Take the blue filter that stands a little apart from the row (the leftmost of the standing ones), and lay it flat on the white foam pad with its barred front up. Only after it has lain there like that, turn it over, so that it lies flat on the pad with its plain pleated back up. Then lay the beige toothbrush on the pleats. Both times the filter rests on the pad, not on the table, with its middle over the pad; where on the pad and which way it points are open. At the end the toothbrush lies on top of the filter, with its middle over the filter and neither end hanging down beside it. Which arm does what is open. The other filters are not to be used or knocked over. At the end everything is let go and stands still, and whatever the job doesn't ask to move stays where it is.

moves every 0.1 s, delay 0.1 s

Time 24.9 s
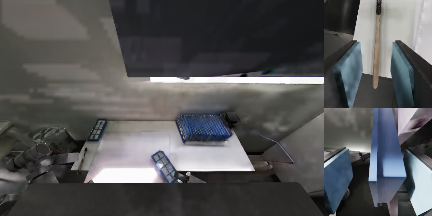C545 R518689294410500544500600500046e607638233 L367673313494591542599499517025e417636251 E500545

R501506500500499500484
R501504500499500500463
R500501500500500500468
R499501499500500500484
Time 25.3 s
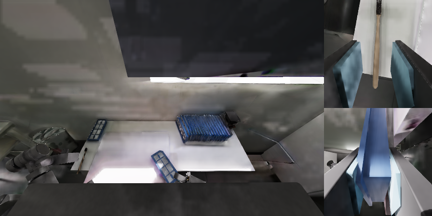C545 R518691294410500543500600500017e606638234 L367673313494591542599499517025e417636251 E500545

R500501500500500500484
R500500500500500500484
hold
hold
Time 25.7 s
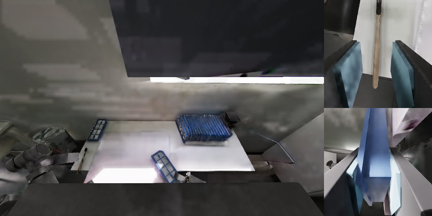C545 R518691294410501543501600500017e606638234 L367673313494591542599499517025e417636251 E500545

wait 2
R500497500
R500493500
R501483501495501503490
R501475501490502506490
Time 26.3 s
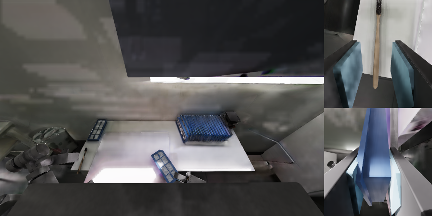C545 R518687294410500544499600496017e610637231 L367673313494591542599499517025e417636251 E500545

R502467500482503509490
R501461500475503512490
R501460500470503517490
R502463501467504519490
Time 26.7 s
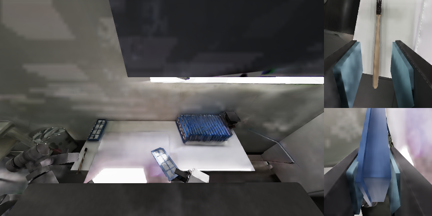C545 R518671295412499548478590461017e620634225 L367673313494591542599499517025e417636251 E500545

R501468501466504520490
R501475500464504521490
R501481501465505522490
R500485501466505522490
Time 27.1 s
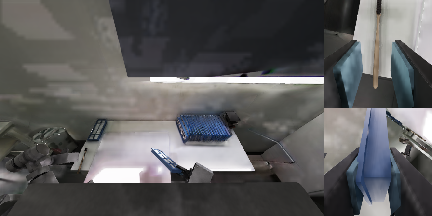C545 R519660295416500554454552428017e624632220 L367673313494591542599499517025e417636251 E500545

R500490501466504523490
R501495501466504524490
R501501501467504524490
R500506501467504525490
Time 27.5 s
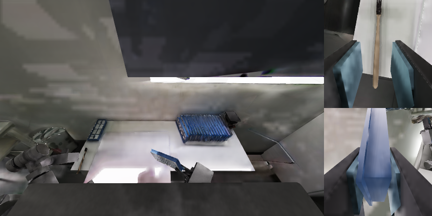C545 R519657296420500560441482422017e624632218 L367673313494591542599499517025e417636251 E500545

R499512501467504525490
R500516501468504525490
R500522501469504526490e497504520
R500527501469504527490e494506523
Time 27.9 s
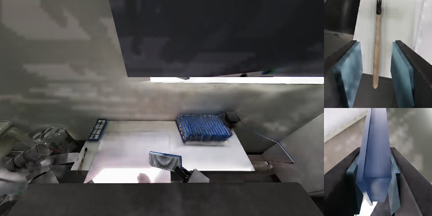C545 R519662296424500566453431446017e623633220 L367673313494591542599499517025e417636251 E500545

R499535499470503527490
R499538501472504526490
R498539500478502520490
R498534500483502516490
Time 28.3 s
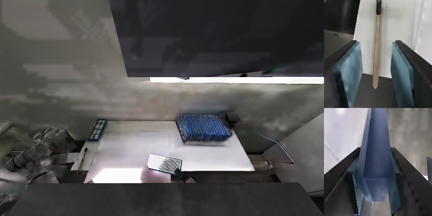C545 R520679297429500571489401490017e615636230 L367673313494591542599499517025e417636251 E500545

R498529499489501510490
R499522500496500504490
R499515500
R499510500
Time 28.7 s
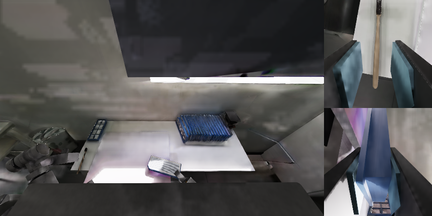C545 R520688297431501572499400500017e607637233 L367673313494591542599499517025e417636251 E500545

R499506500
R499503500
hold
hold
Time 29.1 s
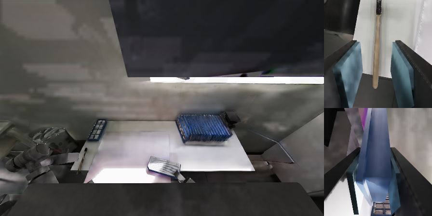C545 R520690297431500572499400500017e605638234 L367673313494591542599499517025e417636251 E500545

hold
hold
R500501499499500500528
R500501499499500500528
R500500500500500500518
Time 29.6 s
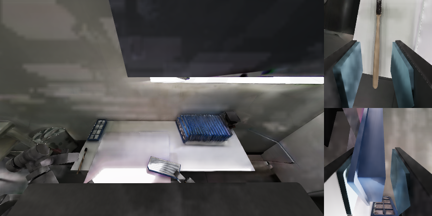C545 R520690297431500572500400500034e605638234 L367673313494591542599499517025e417636251 E500545

hold
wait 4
R502500498 L500505502
R504500495 L499510503501501501500
R509501491 L499518504502502501500
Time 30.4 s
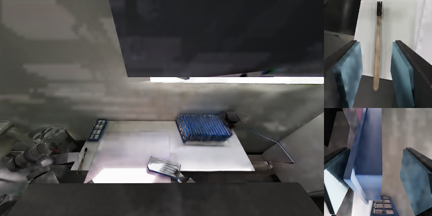C545 R520690296430501572500400500044e606638233 L366674314493590543599500517025e417637249 E500545

R513501487 L499525505503502500500
R516499483500501500512 L499529504503502500500
R519498481499500500512 L500530504503502501500e494505477
R521494480499500500518 L500525502e492504479
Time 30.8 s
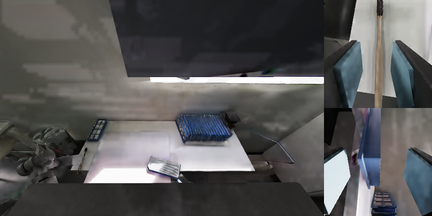C545 R526689290431501572500400501054e611637229 L366684317494588548599500514025e417638244 E500545

R522490479500500500514 L501522499
R519489481500500500505 L500515500
R517489484 L500510499
R511492488 L500506499e492502491
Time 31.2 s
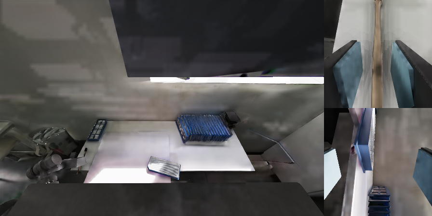C545 R535684281431500572500400500070e622633224 L366692317494587548599500513025e415638239 E500545

R508496492 L500504499e491502490
R504498497 L500502499500500500475
L500501500500500500475
L500501500500500500490
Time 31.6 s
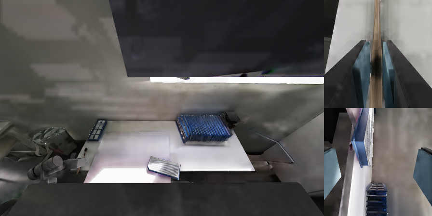C545 R537683279431501572500400501070e625632221 L366693317494587548599500513010e414639237 E500545

L500501500500500500491
L500500500500500500491
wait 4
L500496500
L500492500
L503486501501502500491
L507481501501503500491e492502495
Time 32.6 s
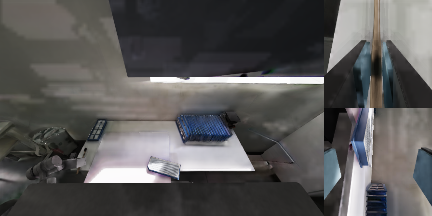C545 R537683279431501572500400501070e625632221 L366690317494587548599500512010e413639236 E500545

L518480502501508500491e493502493
L529482503501513500491
L540487504500516500491
L550491505500520500491
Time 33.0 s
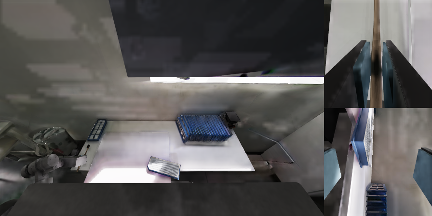C545 R537683279431501572500400501070e625632221 L378682318503587549600500494010e413639235 E500545

L555493505501523500491e506501498
L557495505500523500491e526497511
L556495505500522500491e530495517
L557494506501523499491
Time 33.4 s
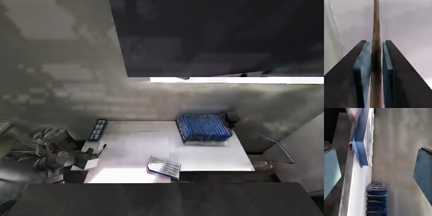C545 R537683279431501572500400501070e625632221 L402680319519587545592500460010e419639237 E500545

L558494506500523499491e497502503
L557494505500523500491e487505502
L556495501500523500491
L555495499500523500491
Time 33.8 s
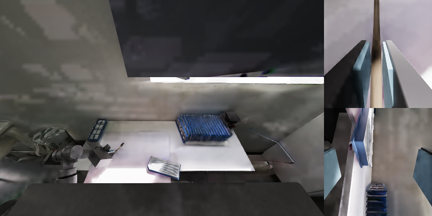C545 R537683279431501572500400501070e625632221 L424677322533587537575499434010e421638241 E500545

L552496496501522500491e486503508
L552496493501521500491e480504507
L551497488500522501491
L550497487500521500491
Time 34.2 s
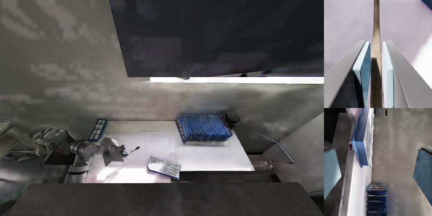C545 R537683279431501572500400501070e625632221 L450675318544587522546500411010e417639246 E500545

L551496488500521500491e492499518
L550496488500521500491e487498524
L549497487501521500491
L549497488501521500491
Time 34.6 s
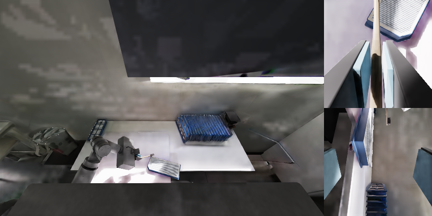C545 R537683279431501572500400501070e625632221 L472674312549587507515499401010e417637255 E500545

L550496488500521500491e503490533
L549496488500520500491e501487537
L541497490501518501491
L535498492500515501491
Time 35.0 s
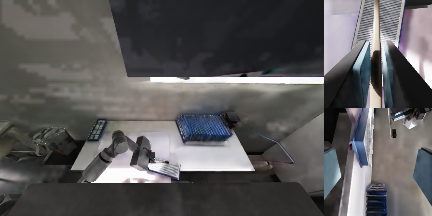C545 R537683279431501572500400501070e625632221 L493673307549587492485499401010e420633266 E500545

L525498494500510500491e503488524
L516498497501506500491e494491521
L505501499501504501491
hold
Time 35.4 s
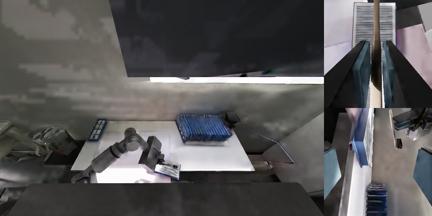C545 R537683279431501572500400501070e625632221 L501672305548587487474500404010e423629273 E500545

hold
hold
L501502500
L501505501
L500511501
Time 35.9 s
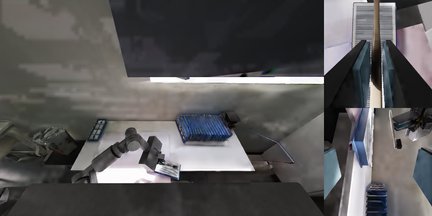C545 R537683279431501572500400501070e625632221 L501672305548587487473500404010e422629274 E500545

L500515501500499500491e492500504
L501518501e491500504
L500521501
L500519502499499500491
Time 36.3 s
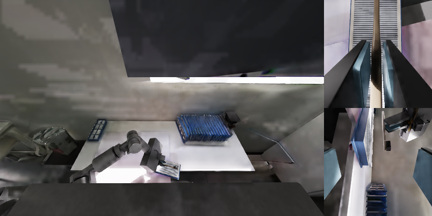C545 R537683279431501572500400501070e625632221 L502679306548587487474500403010e420629274 E500545

L500516501
L500512500
L500508499
L500505500
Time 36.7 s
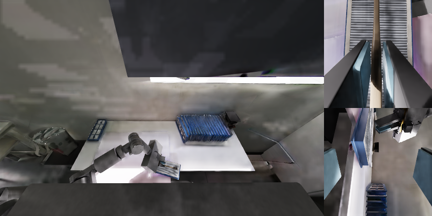C545 R537683279431501572500400501070e625632221 L502685307548587487475499403010e420629274 E500545

L500503500
L500502500500500500517
L500501500500500500517
L500501499500500500509
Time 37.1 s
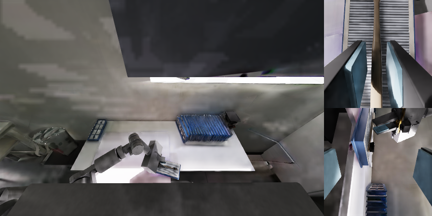C545 R537683279431501572500400501070e625632221 L502685307548587487475499403021e420629274 E500545

hold
Le497499504
Le497499504
hold
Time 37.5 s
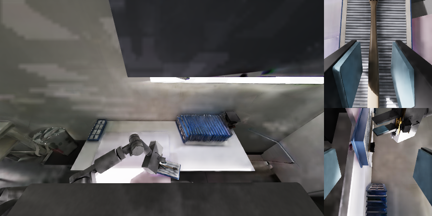C545 R537683279431501572500400501070e625632221 L503686306549586487475499403025e420629274 E500545

hold
hold
hold
L499497501
L498493501
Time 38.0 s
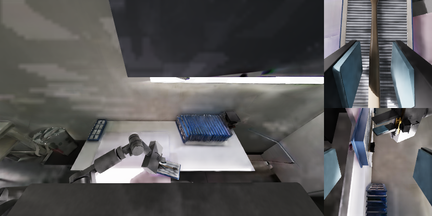C545 R537683279431501572500400501070e625632221 L502685306548586487475499403025e419629274 E500545

L492487503500500500515
L487482504500500500515
L477478507501500500520
L470476509501500500515
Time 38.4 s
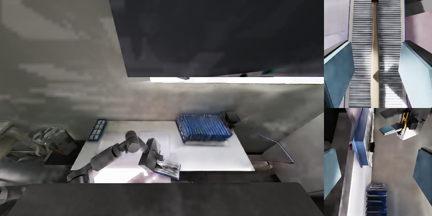C545 R537683279431501572500400501070e625632221 L498679307548587487475499403045e416628276 E500545

L463475511500500500519
L459476512500500500515
L463479512500499500505
L468482510
